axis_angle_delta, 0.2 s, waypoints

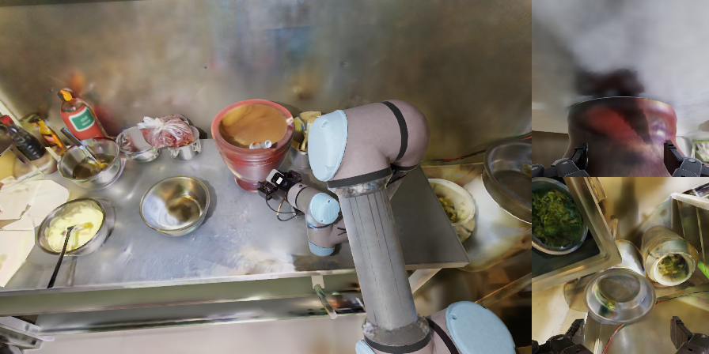R 375 -286 487, 50 -1 -87, -2 100 -3, 87. L 379 762 65, 52 72 -46, -81 59 0, 79. Camera -225 551 866, 59 22 -78, 33 -94 -2

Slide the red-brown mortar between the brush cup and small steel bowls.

right gripper: 8.7
left position: 1.5 2.1 0.2; rotation: 0.02 -0.03 -1.00 2.5; gripper: 7.9
